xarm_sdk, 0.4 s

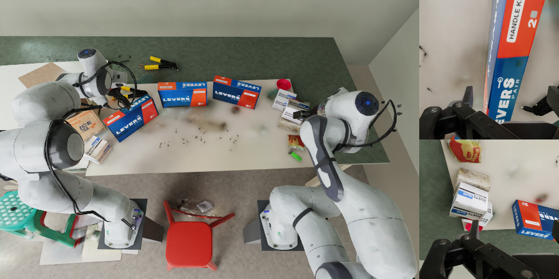R 344 -437 379, 46 2 -89, -2 100 1, 88. L 508 413 231, 5 -6 -100, 64 77 -1, 88. Camera -170 -18 1146, 46 -1 -89, 0 -100 2
right.set_servo_cartesian([344.4, -437.1, 379.2, 179.3, 27.4, -179.1])
right.set_gripper_position(850)
left.set_servo_cartesian([508.1, 413.0, 230.7, -179.4, 4.4, 140.1])
left.set_gripper_position(850)

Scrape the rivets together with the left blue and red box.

left.set_servo_cartesian([525.3, 410.9, 205.0, -177.0, 1.6, 134.2])
